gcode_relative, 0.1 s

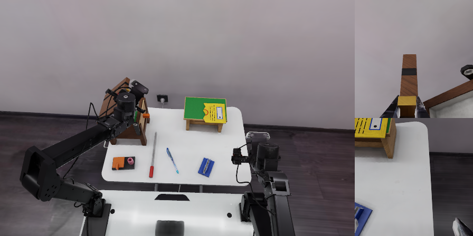R 200 -306 230, 74 -1 -67, 0 -100 1, 88. L 411 198 332, 94 21 -26, -5 -69 -72, 15. Camera -185 -49 1007, 57 4 -82, 3 -100 -2

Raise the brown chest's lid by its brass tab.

T2 G91 G1 X0.0 Y18.5 Z10.5 A-6.2 B0.2 C0.1 S10.9
